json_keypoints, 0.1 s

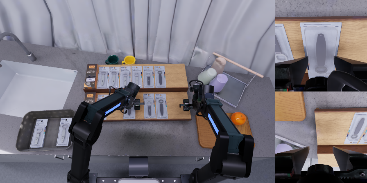R 373 -283 176, 43 0 -90, -1 100 0, 58. L 392 59 107, 24 -2 -97, -1 100 -2, 52. Camera -5 -6 1035, 47 2 -88, 1 -100 -1
{"right": {"points": [322.0, -283.1, 284.4, 373.5, -321.5, 175.9, 372.7, -244.0, 175.7]}, "left": {"points": [362.2, 61.1, 223.2, 391.2, 94.3, 106.0, 391.8, 22.8, 107.7]}}

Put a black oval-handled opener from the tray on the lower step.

{"right": {"points": [322.0, -283.0, 284.4, 373.5, -321.2, 175.9, 372.7, -244.4, 175.7]}, "left": {"points": [371.1, 30.2, 219.9, 401.2, 46.7, 103.9, 401.8, 15.3, 103.8]}}
